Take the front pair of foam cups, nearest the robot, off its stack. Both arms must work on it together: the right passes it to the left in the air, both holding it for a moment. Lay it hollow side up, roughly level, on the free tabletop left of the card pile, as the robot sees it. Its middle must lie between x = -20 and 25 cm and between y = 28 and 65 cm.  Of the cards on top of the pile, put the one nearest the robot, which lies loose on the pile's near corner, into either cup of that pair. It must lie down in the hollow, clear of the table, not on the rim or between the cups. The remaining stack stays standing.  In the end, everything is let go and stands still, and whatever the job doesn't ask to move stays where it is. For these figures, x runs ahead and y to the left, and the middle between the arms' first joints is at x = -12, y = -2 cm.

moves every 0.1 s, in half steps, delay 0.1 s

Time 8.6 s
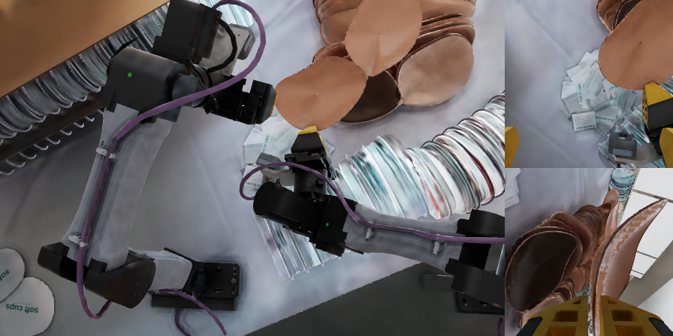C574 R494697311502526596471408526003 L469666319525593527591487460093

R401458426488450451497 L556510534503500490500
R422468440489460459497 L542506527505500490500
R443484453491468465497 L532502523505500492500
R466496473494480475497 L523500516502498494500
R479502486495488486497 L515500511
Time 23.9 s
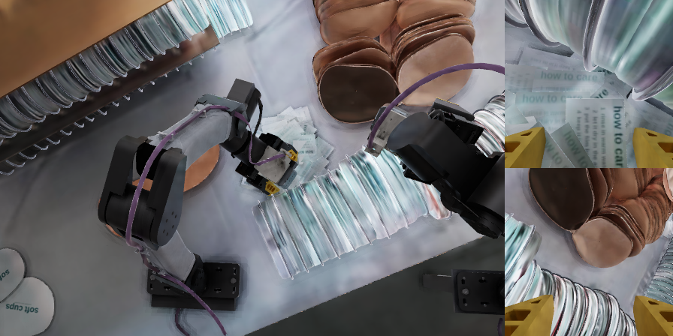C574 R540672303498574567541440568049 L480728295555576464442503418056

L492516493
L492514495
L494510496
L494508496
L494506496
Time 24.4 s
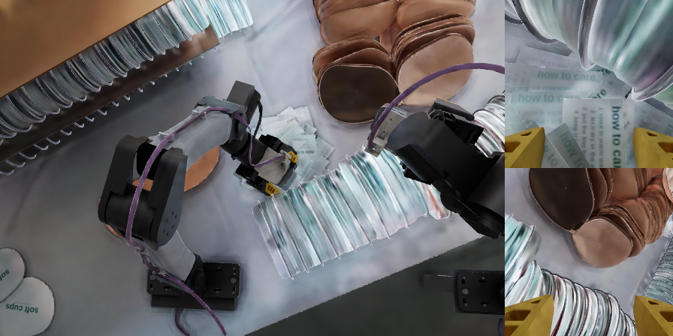C574 R540672303498574567541440568049 L480730295555576464443503418056

L494506496
L494506498
L494504498
L494504498
L494504498
L494504498
L494504498
L496504498
L496504498
L496504498
L496502498
L496502498
L496502498
L496502498
L496502498
L496502498
L496502498
L496504498
L496506496
L498506496
L498506496
L498506498
L496506498
L496506498
L498504498
L498504496
L498504496
L498504498
L496504498
L498504498
L498504498
L498504498
L498504498
L498504498
L498504498
L496502498
L498502498500500502495
L498502498500500502495
L498502498500500502493
L500500500500500500493
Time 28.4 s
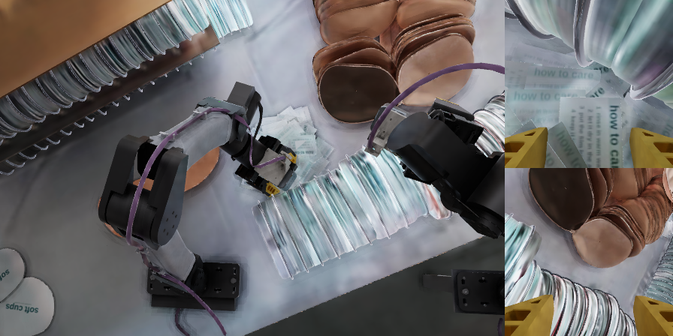C574 R540672303498574567541439568049 L479730295554576464443502418051

L500500500500500498493
L500500500500500498493
L500500498500500498493
L502500498500500498495
L502500498500500498495
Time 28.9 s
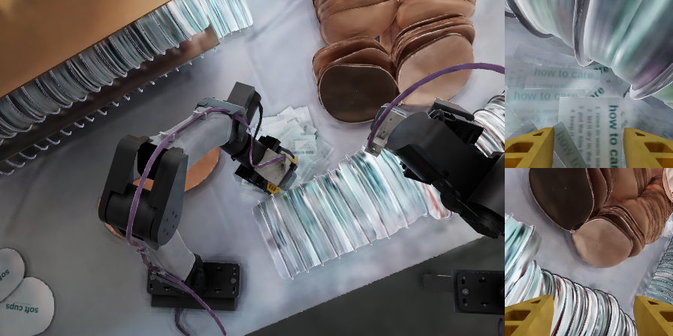C574 R540672303498574567541439568049 L479731295554577464443502418042

L502498498500500498495
L502498500500500498506
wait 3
L502496500
L502494498
L502490500
L500484500
L500478500
L498472502
L498468502
L498466502
L498468502
L500468504
L502468504
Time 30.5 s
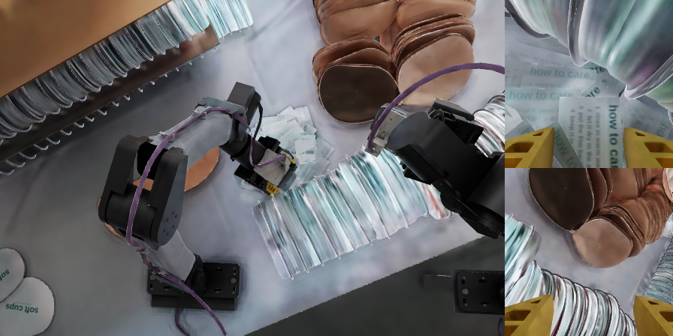C574 R540672303498574567541439568049 L479730294552577463443499418042

L502468506504502494500
L505470508505502492500
L511472515507500490500
L517476517509500487500
L519480516509500487500
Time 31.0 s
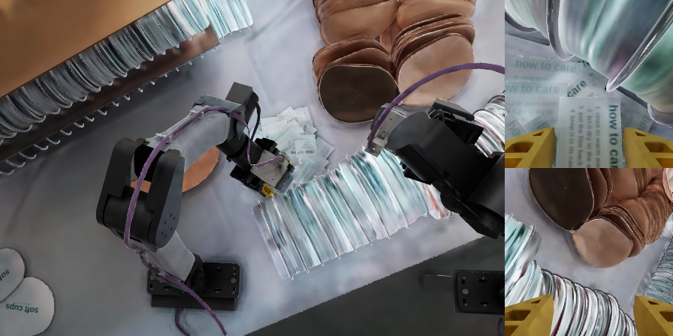C574 R540672303498574567541439568049 L476729293549578462443495418042

L517486511505500488500
L515490509503500488500
L513494507503500490500
L510498505500500494500
L506500504
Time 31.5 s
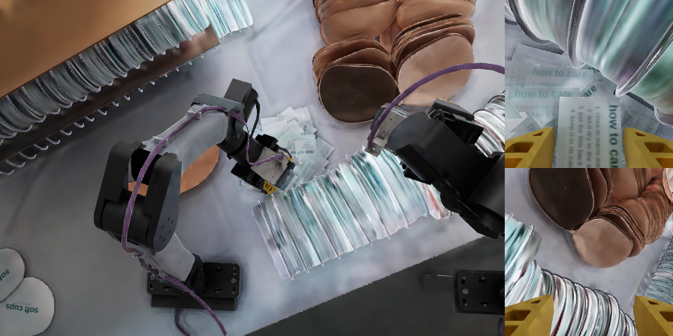C574 R540672303498574567541439568049 L478727294552577463443500418042

L504502504
L502504502
L502504502
L502504502
L500504504
L500504502
L500504502
hold
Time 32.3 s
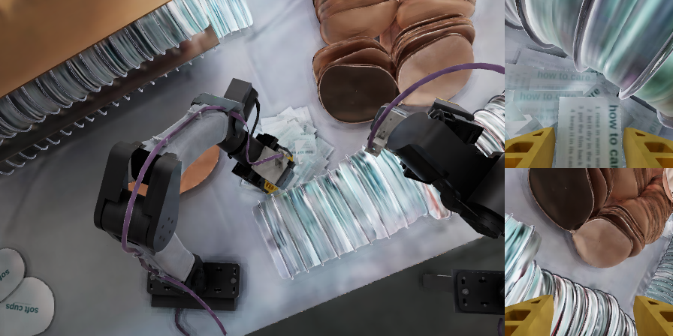C574 R540672303498574567541439568049 L478726294553577464443501418042

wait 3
L494496502500498502500
L490490505500494502500
L477476512500486504500
L464462519500478504500
L442450522499462508500
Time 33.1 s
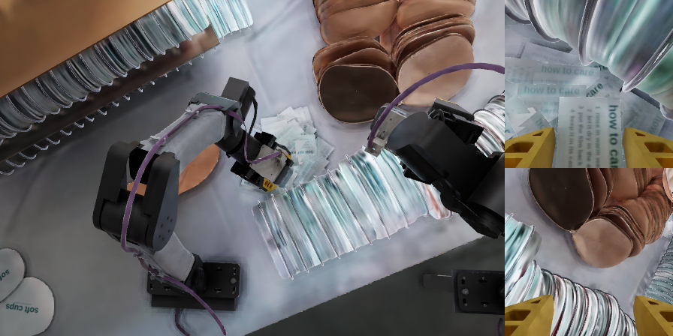C574 R540672303498574567541439568049 L477726296554577466445502416042

L425440516497452510500
L401446504493438513500
L385460487487428517500
L375476478481422519500
L373484480481420519500
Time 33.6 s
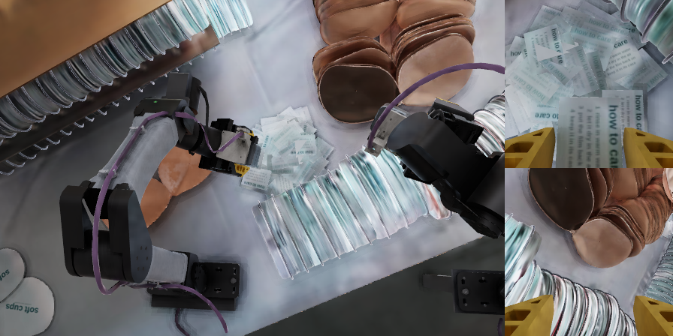C574 R540672303498574567541439568049 L460715304561579493479507403042

L377494486481418517500
L379506487483418515500
L388514489483424513500
L396518496487428513500
L420516502491444513500
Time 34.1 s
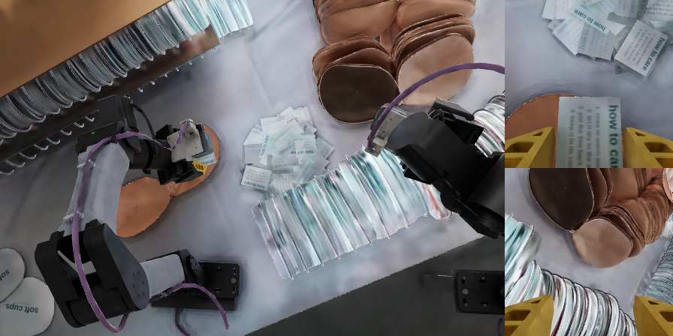C574 R540672303498574567541439568049 L436713305552584518530501405042

L437514505495456512500
L464510503497474510500
L480508498499484508500
L488506495500490506500
L492506493500492506500
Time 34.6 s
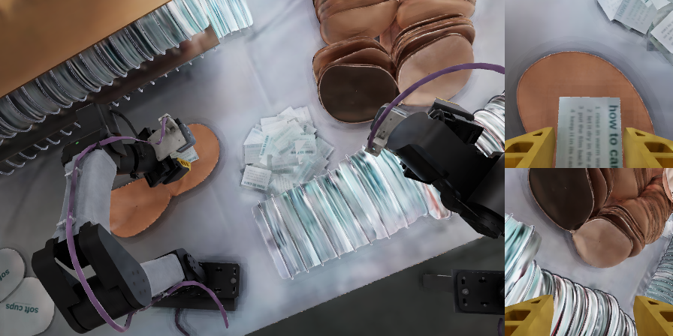C574 R540672303498574567541439568049 L427715307545586525548500413042

L492504495500492506500
L492504495500494506500
L492502495500494504500
L494502498
L496502498
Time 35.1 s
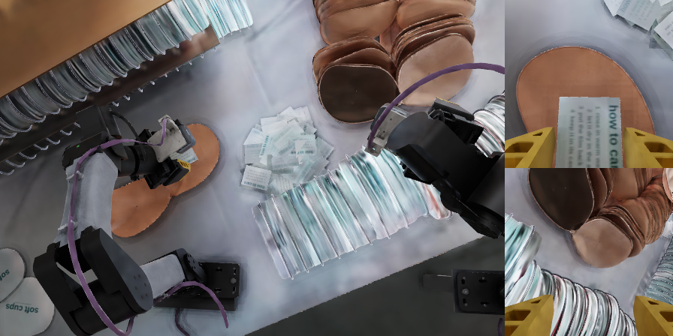C574 R540672303498574567541439568049 L426715306542587526551501414042

hold
hold
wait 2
L502508502
L504516502
L506532504
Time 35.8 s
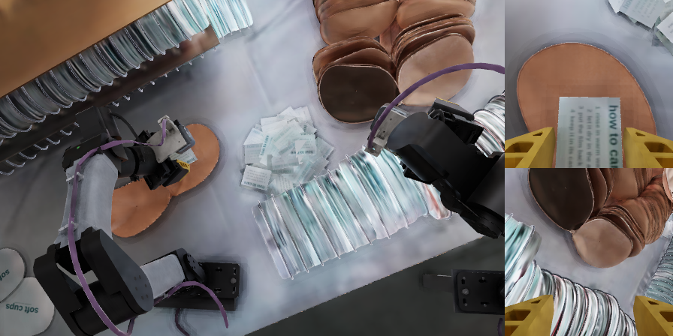C574 R540672303498574567541439568049 L426715306542587526552501415042

L507546509
L507550511
L505552510
L505540510
L503530510
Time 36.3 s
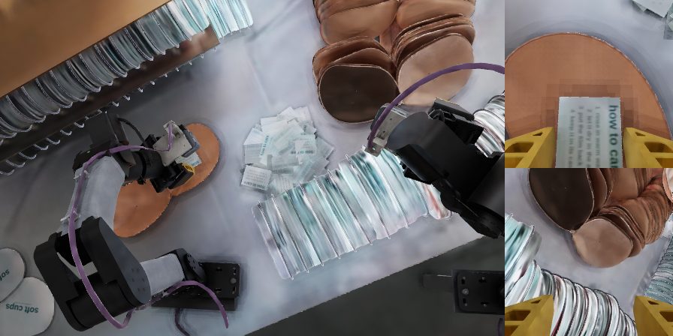C574 R540672303498574567541439568049 L426723306541587527553501415042

L503518508502502500514
L506514504500502498514
L508512501498502498509
L508510501
L508508499
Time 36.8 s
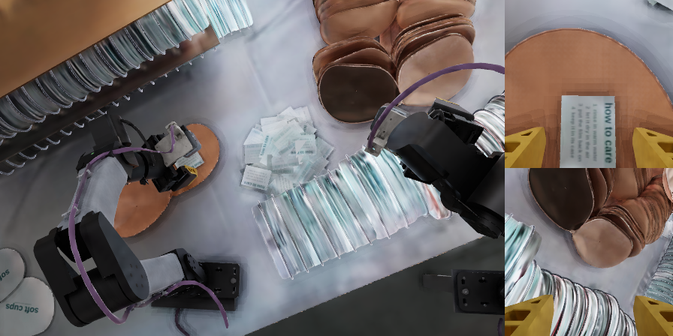C574 R540672303498574567541439568049 L426725307541587529553503415056

L508508499
L508508499
L506506498
L504502500
hold
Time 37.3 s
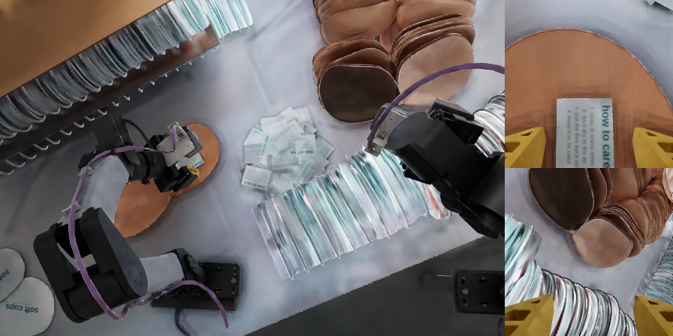C574 R540672303498574567541439568049 L427726307541587527553502415056

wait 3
L500490500
L500482500
L494454498
L488426493
L479396486500500498506
L474380476500502498506
